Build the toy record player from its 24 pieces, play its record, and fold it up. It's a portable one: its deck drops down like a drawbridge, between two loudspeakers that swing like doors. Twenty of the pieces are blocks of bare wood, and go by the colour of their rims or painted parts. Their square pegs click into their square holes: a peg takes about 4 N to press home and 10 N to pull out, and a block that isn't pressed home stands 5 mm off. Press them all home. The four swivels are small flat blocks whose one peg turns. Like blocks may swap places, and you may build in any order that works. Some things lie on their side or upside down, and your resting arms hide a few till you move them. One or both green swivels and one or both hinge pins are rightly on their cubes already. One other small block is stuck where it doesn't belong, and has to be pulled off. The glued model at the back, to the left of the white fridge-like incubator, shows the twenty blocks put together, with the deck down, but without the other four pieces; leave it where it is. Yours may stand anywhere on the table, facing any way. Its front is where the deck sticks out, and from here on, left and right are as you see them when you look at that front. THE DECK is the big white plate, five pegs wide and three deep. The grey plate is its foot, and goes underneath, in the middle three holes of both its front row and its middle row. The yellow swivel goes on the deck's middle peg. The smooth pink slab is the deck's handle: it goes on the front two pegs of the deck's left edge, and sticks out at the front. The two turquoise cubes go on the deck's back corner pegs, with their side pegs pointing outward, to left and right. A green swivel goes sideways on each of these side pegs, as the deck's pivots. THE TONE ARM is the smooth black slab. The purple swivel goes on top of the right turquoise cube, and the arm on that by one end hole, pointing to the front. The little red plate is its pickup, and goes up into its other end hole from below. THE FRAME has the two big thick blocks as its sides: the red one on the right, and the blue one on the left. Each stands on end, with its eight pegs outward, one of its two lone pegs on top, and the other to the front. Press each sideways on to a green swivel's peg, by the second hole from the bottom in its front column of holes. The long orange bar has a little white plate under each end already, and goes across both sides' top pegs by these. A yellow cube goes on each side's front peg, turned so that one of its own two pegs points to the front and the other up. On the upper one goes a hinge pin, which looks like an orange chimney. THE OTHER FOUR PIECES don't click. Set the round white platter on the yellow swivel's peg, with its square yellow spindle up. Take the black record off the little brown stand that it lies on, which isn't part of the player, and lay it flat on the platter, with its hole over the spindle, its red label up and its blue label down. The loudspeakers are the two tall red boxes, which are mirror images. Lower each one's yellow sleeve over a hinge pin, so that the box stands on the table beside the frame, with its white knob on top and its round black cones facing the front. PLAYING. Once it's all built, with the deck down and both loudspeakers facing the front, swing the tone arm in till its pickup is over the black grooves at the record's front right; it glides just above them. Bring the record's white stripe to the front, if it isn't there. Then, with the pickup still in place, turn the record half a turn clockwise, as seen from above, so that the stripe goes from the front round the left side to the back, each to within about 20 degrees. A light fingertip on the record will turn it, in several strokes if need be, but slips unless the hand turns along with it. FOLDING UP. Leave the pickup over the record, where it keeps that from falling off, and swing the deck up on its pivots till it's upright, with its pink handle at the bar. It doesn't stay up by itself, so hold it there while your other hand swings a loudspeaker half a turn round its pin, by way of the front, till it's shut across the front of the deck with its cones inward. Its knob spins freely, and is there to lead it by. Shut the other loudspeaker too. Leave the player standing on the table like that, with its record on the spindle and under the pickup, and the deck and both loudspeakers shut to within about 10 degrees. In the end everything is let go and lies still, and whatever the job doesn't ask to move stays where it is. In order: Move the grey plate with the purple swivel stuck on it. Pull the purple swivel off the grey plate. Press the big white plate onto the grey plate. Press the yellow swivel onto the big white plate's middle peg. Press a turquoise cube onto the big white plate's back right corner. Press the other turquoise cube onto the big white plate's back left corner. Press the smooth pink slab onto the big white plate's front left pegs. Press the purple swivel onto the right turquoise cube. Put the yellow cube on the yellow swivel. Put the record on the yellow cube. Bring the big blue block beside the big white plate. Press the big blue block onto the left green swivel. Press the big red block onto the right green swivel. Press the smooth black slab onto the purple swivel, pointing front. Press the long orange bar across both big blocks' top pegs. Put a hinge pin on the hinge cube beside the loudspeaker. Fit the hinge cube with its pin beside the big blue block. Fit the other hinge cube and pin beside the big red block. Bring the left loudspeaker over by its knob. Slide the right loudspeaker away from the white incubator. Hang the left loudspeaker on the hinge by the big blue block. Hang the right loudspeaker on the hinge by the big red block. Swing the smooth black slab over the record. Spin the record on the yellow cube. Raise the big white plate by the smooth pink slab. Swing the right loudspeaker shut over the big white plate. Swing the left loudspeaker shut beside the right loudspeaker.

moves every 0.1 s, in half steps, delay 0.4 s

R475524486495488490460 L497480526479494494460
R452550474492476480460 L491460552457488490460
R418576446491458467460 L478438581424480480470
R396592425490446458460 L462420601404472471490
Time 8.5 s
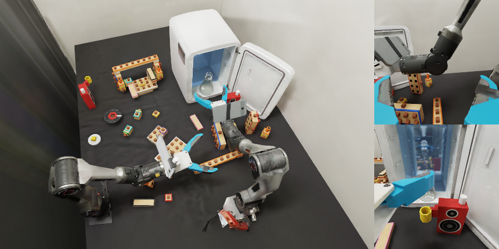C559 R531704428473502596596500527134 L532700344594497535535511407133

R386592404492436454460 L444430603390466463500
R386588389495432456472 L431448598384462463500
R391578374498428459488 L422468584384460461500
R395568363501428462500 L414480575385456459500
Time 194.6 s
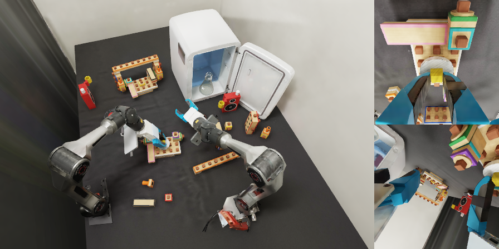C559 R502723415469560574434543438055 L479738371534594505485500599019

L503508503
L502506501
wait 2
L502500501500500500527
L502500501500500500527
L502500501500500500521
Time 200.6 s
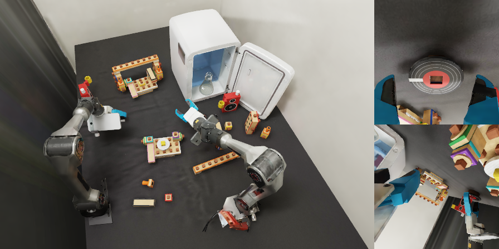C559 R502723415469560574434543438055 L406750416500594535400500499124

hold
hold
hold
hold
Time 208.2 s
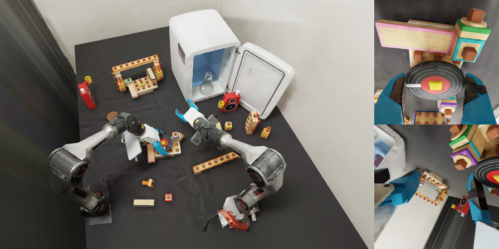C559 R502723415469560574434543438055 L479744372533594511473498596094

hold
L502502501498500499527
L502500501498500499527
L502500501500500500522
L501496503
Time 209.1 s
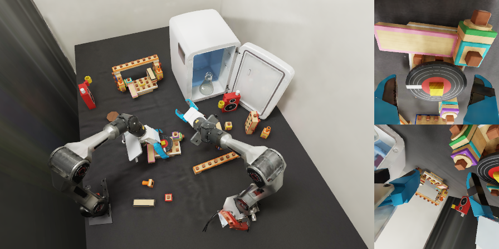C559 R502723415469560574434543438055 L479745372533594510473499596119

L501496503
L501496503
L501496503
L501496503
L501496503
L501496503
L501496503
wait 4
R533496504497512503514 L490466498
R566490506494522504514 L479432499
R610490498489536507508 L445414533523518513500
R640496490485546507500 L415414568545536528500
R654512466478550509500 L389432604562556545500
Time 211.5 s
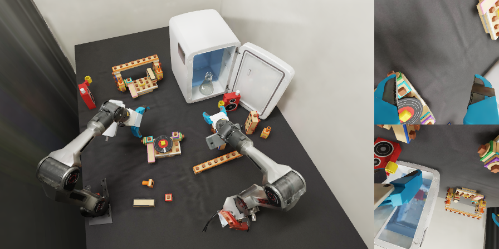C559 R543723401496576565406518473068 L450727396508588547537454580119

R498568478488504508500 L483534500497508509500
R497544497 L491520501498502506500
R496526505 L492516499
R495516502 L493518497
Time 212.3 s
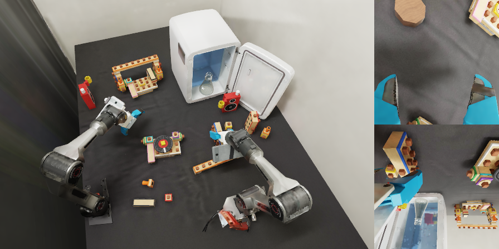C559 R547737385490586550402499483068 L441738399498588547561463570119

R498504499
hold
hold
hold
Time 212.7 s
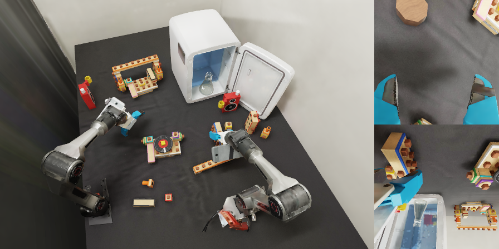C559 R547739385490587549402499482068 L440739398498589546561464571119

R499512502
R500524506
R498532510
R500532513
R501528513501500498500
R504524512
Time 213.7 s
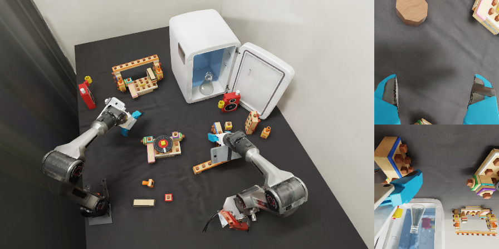C559 R546746386490587548402500480068 L440739398498589546561464571119

R505500504
R506500502
R506500502
R506498502
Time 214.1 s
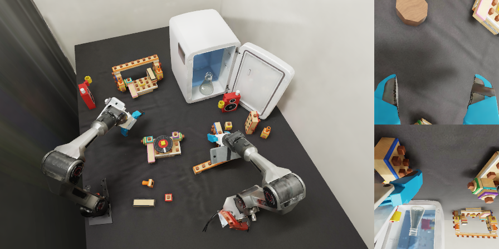C559 R546748387490587548402500480068 L440739398498589546561464571119

R504498501
hold
hold
R502500501500500500460
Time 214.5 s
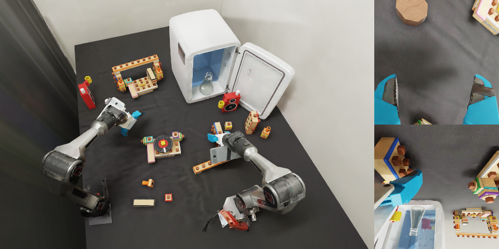C559 R546748387490587549402500481068 L440739398498589546561464571119

R502500501500500500460
R500500500500500500460
R500500500500500500460
R500500500500500500460
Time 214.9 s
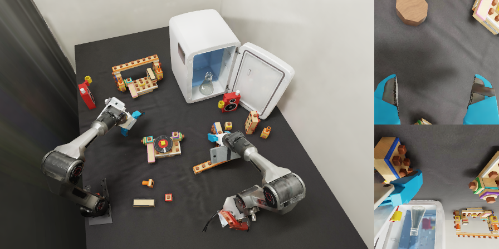C559 R547748387491587549402500481049 L440739398498589546561464571119

R500500500500498500460
hold
hold
hold
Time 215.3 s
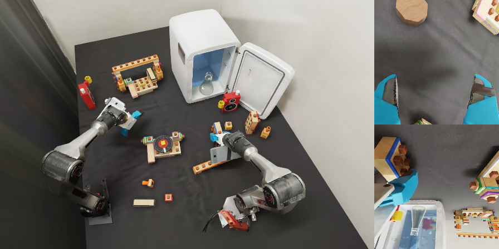C559 R547748387491587549402500481042 L440739398498589546561464571119

hold
R499464497
R499428497
R471388485502488501490
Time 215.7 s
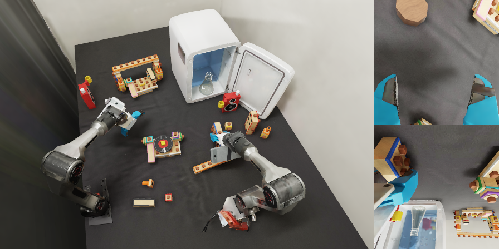C559 R547748387491587549402500481042 L440739398498589546561464571119

R438360477507476505490
R398370458511456506490
R371390439509442505490
R357420419507432505490
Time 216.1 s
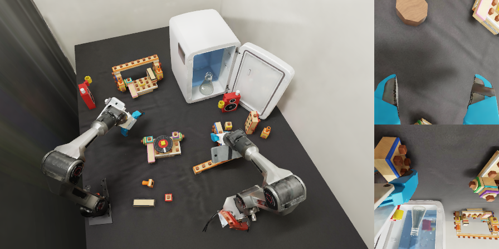C559 R547742386491588546402501481042 L440739398498589546561464571119

R353440407507428505490
R358462396507426505490
R362476389506426502490
R371496381504426501490
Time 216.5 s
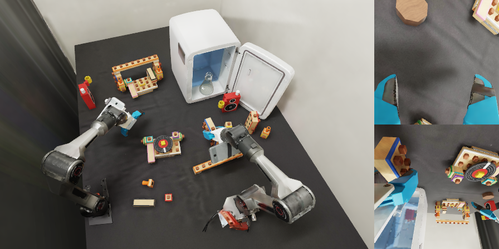C559 R530725378477587544411500454042 L440739398498589546561464571119

R379512374504428501490
R396540378502434501490
R407564384500440500490
R430578414497454501490
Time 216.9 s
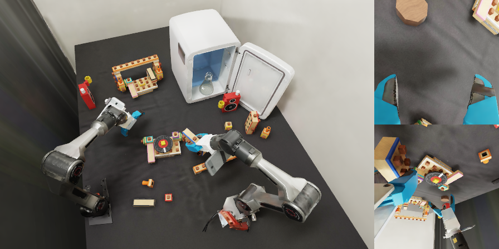C559 R508724361461586532437501422042 L440739398498589546561464571119

R443582436499466504490
R459570466500482504490
R470560484502490505490
R476538495502496507490
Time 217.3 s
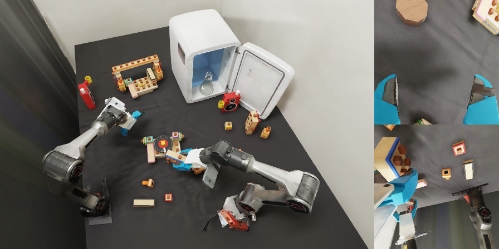C559 R495734342455588516468501405042 L440739398498589546561464571119

R479522499502498507490
R481504499502500507490
R487502500
R493500497
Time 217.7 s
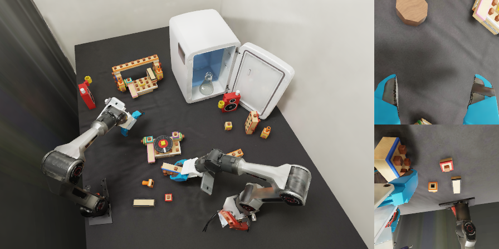C559 R492747338455588512475500403042 L440739398498589546561464571119

R493500497
R493500495
R493500495
R493500497
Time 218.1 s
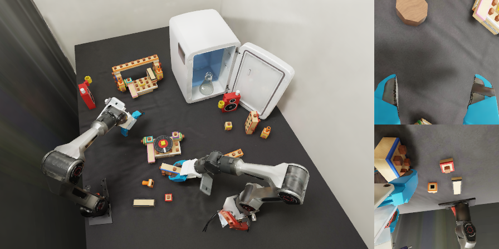C559 R491748339453587512475500403042 L440739398498589546561464571119

R495500496
R497502497
hold
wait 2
R501502498498500499527
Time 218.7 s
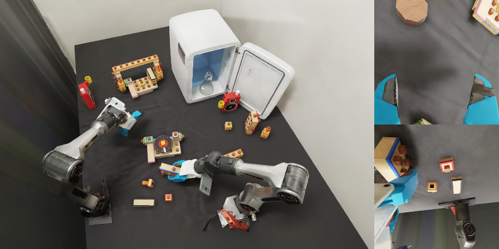C559 R490748339452587513476501403042 L440739398498589546561464571119

R501502498498500499527
R501502498500500500523
R502498501500500500506
R502496501
R503496503
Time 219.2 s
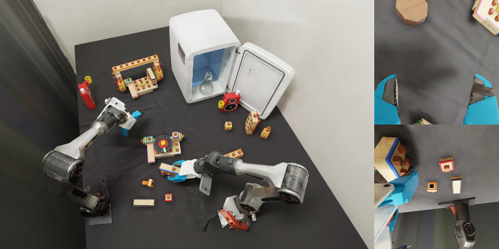C559 R490748338452587512475500403064 L440739398498589546561464571119

R503498503
hold
hold
hold
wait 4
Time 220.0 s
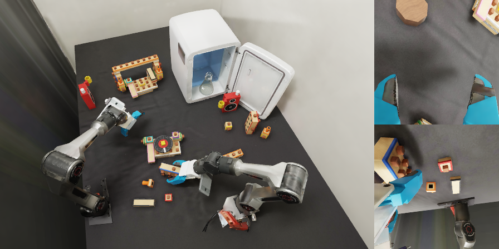C559 R490748338452587512476500403068 L440739398498589546561464571119

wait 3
R510464497 L510480472492494486460
R518428496 L519462443485488473460
R521394523503494497500 L546458400471486457464
R519380552507490492500 L567460371462488447484
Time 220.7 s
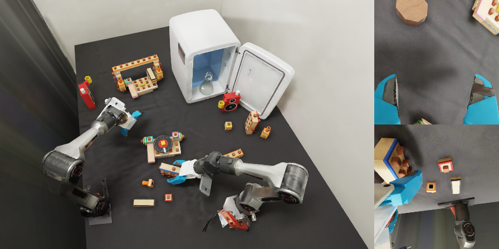C559 R490748338452587512476500403068 L440739398498589546561464571119

R513404592509478488500 L593472355454494440494
R505430617509470488500 L604484347450498439500
R510478638504462489500 L616492345445500435500
R516506647503460493500 L619490348444502434500
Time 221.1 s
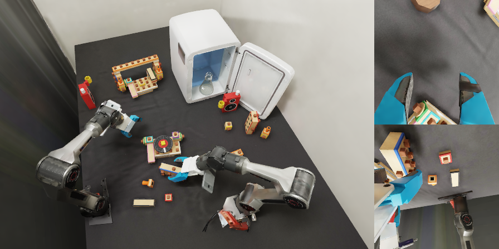C559 R492731343453587512478502402068 L446734384514593533547465581069

R527534640501460498500 L621490359444498432500
R532548632499464504500 L617488371444496432500
R531566595493468506500 L604498392447492442500
R527578566491474507500 L593506411451490450500
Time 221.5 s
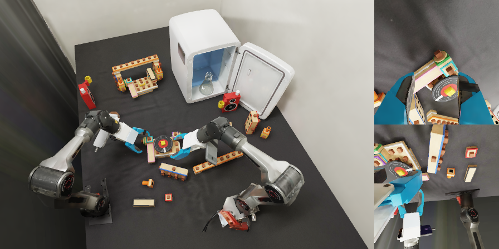C559 R494724364455589508493506400068 L461734363541591509536475590069

R509576522489480507500 L570516439464494465500
R494568493488486504500 L554520458479498477500
R489542485490492503500 L533512480492500486500
R492526486493496502500 L521504491496500492500
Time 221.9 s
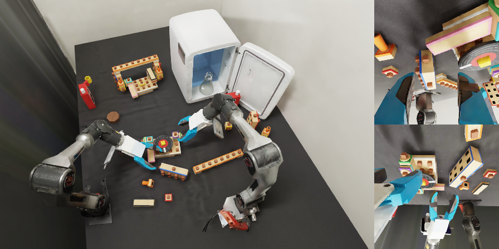C559 R500735385452588499511505401068 L478736343569571486525495597069

R495516492 L513496494
R496512494 L509494493
R498514495 L509492493
R498514495 L509492493
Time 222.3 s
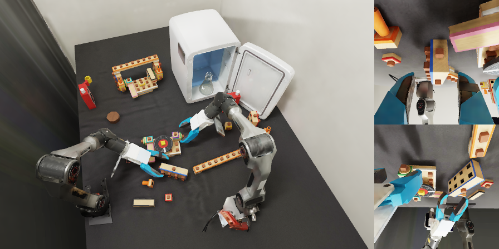C559 R500740384451587493516502401068 L482739340574565483524499597069

R498512495 L507494492
R497508497 L505496493
R499504497 L502496494
L502496494
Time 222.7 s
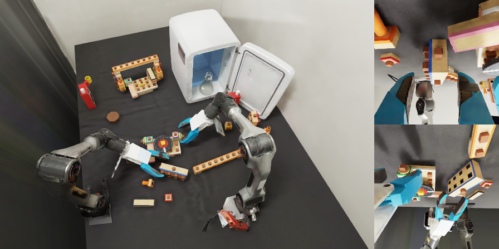C559 R499741384450587493516501401068 L482738340574565483523499597069

L501498496
hold
hold
hold
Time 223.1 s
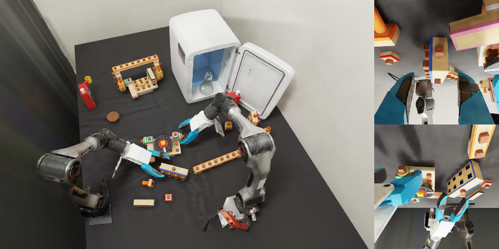C559 R499742383451587492516500401068 L483738340575564482523500597069

L505512498
L511524498
L514532497
L514536503504500501500
L513532505
L511530506
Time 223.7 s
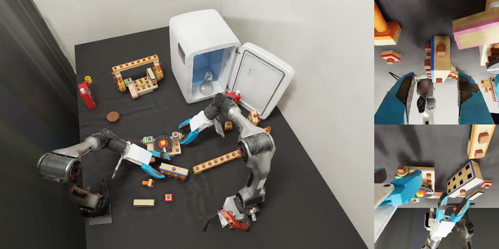C559 R499742383451587492516500401068 L484739338575563480525501597069

L508524507
L506522507
L502516505
L500510506
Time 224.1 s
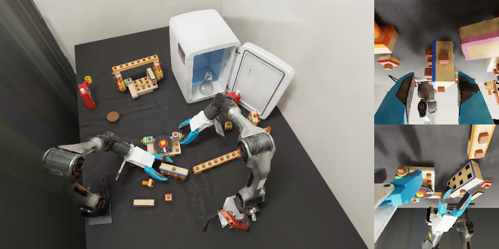C559 R499742383451587492516500401068 L486743338575563480525500597069

L498506506
L498506506
L498506506
L498506506
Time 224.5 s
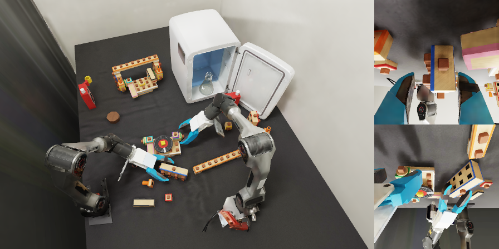C559 R499742383451587492516500401068 L487745338575563481525500597069

L496504505
L497504503
L499502502
hold
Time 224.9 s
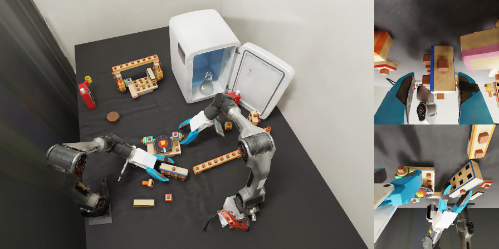C559 R499742383451587492516500401068 L487746338575563481525499597069

L500500500500502500460
L500500500500502500460
L500500500500502500460
L499498502500500500460
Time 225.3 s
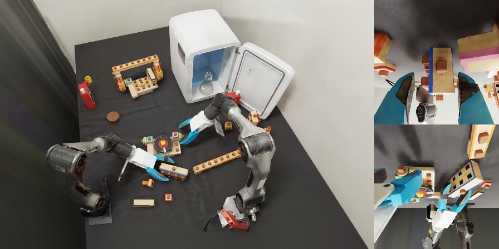C559 R499742383451587492516500401068 L487746338575564482525499597069

L500498500500500500460
L500498500500502500460
hold
hold
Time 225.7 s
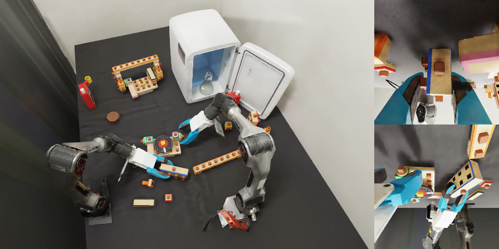C559 R499742383451587492516500401068 L487746338575564481525500597041

hold
hold
hold
L499464504503500499490
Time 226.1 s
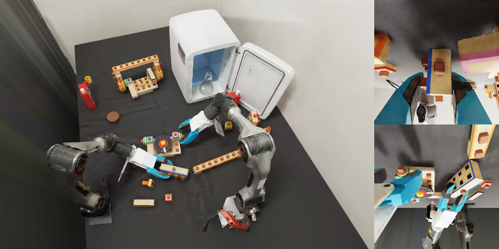C559 R499742383451587492516500401068 L487746338574564481525499597041

L498430506504502500490
L484400532541520505490
L470382557574538508490
L443386579600550518490
L423394586607552527490
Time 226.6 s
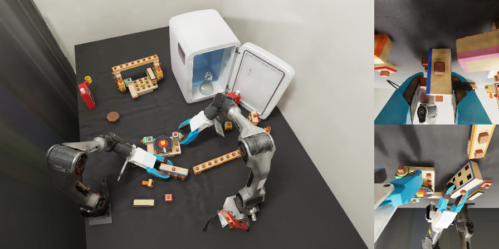C559 R499742383451587492516500401068 L486742339573566482528496596041

L401408589605548539490
L385414590602544547490
L370424584593538554490
L361428580585532559490
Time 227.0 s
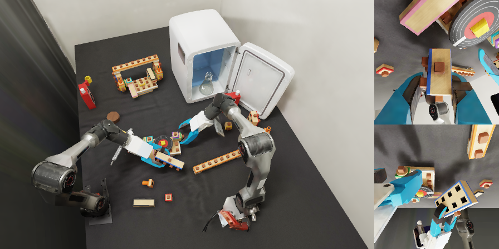C559 R499742383451587492516500401068 L479726350565576497550460577041

L353440573572524565490
L346450569563518571490
L346480558549510574490
L351506549540504577490
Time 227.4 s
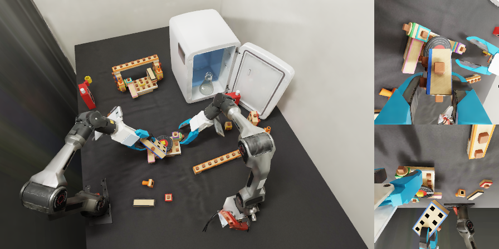C559 R499742383451587492516500401068 L460715362544586525579450535041

L402540545533498566490
L447564540527494555490
L508566535528496534490
L548560533527500519490
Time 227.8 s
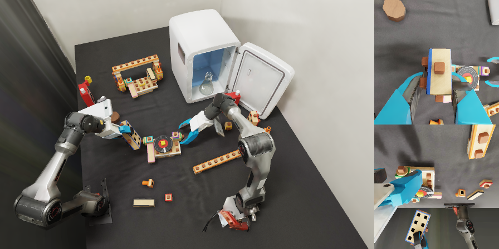C559 R499742383451587492516500401068 L434714370511589545596480517041

L573552527526504503490
L583548524522506498490
L571542520515506495490
L559538518510506495490
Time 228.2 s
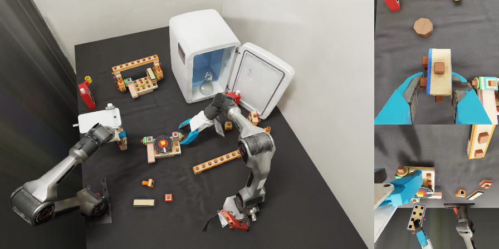C559 R499742383451587492516500401068 L430727373485582555598505519041

L538522512506506496490
L522508508505506498490
L515504506503506497490
L514502503503506497490
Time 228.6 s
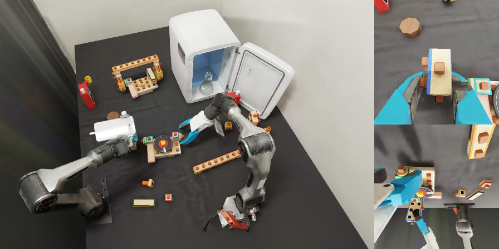C559 R499742383451587492516500401068 L439734375485578560598504519041

L514502503501506496490
L514502503
L512502502
L512502502
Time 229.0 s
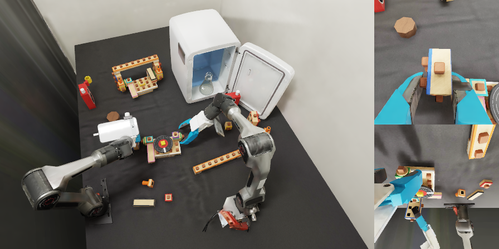C559 R499742383451587492516500401068 L440735376486578561598503519041

L510502502
L506502500
L504502500
hold
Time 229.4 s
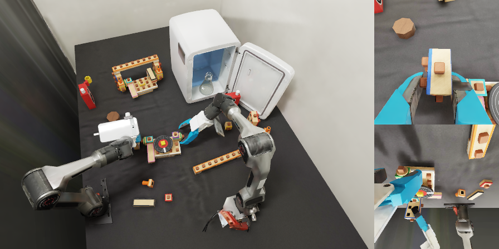C559 R499742383451587492516500401068 L441735376487577562599503517041

hold
hold
R496512500500500500490
R494526500500500500490
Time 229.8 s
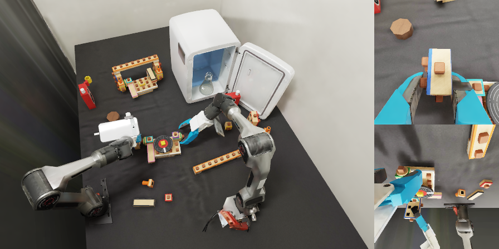C559 R499742383451587492516500401068 L441735377488577563599502516041

R491532501500502500494
R489532500
R492520499
R496510500
